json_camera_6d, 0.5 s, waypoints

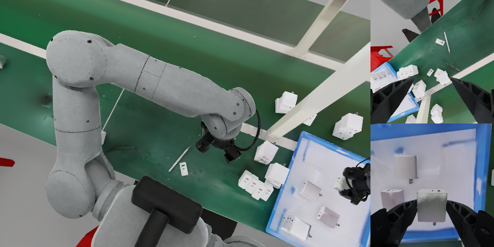R 586 226 900, -3 28 96, 54 -80 25, 55. L 104 68 765, 5 37 93, -54 -77 33, 78. Camera 1014, 0 -30 -95
{"right": {"position": [0.586, 0.226, 0.900], "rotation": [-0.840, -0.527, 0.128, 0.542, -0.803, 0.248], "gripper": 0.055}, "left": {"position": [0.104, 0.068, 0.765], "rotation": [-0.840, 0.518, -0.162, -0.540, -0.773, 0.332], "gripper": 0.078}}

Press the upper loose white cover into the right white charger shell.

{"right": {"position": [0.590, 0.247, 0.951], "rotation": [-0.839, -0.528, 0.130, 0.543, -0.800, 0.256], "gripper": 0.015}, "left": {"position": [0.104, 0.068, 0.765], "rotation": [-0.840, 0.518, -0.163, -0.541, -0.773, 0.332], "gripper": 0.079}}
